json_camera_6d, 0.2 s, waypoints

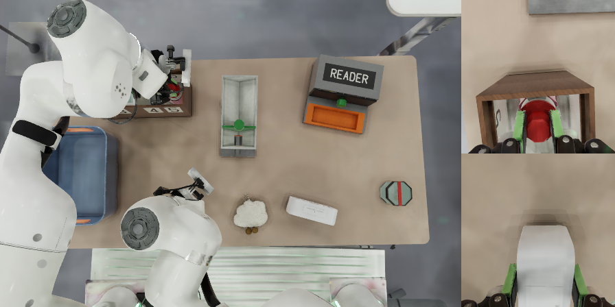R -144 152 781, 1 8 100, 70 71 -6, 47. L -163 -180 734, 25 8 97, 1 100 -8, 23. Camera 845, -1 -8 -100
{"right": {"position": [-0.144, 0.152, 0.781], "rotation": [0.712, -0.701, 0.044, 0.702, 0.709, -0.064], "gripper": 0.047}, "left": {"position": [-0.163, -0.180, 0.734], "rotation": [0.969, -0.030, -0.246, 0.009, 0.997, -0.082], "gripper": 0.023}}

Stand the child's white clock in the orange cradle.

{"right": {"position": [-0.144, 0.152, 0.781], "rotation": [0.712, -0.701, 0.047, 0.702, 0.708, -0.071], "gripper": 0.008}, "left": {"position": [-0.163, -0.179, 0.745], "rotation": [0.972, -0.021, -0.234, 0.007, 0.998, -0.064], "gripper": 0.000}}
